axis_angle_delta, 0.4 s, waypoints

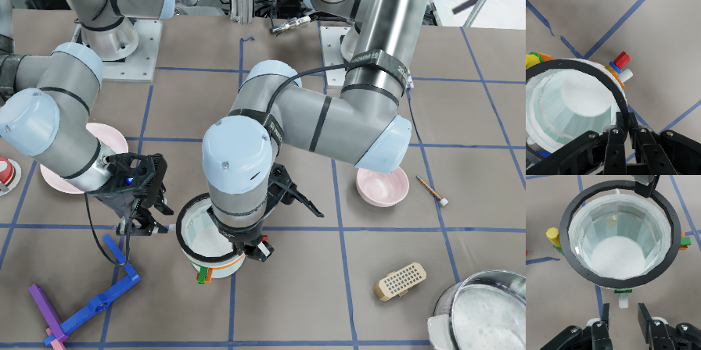R 588 -136 127, 7 41 -91, 98 -17 -1, 34. L 647 9 149, 1 0 -100, 67 74 1, 9. Camera 876 14 801, -50 5 -86, 1 100 5

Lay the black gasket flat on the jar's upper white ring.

right position: 0.1 0.0 0.1; rotation: 1.00 0.00 0.00 0.5; gripper: 3.4
left position: 0.0 0.0 -0.6; rotation: 0.80 -0.59 0.00 2.3; gripper: 0.0
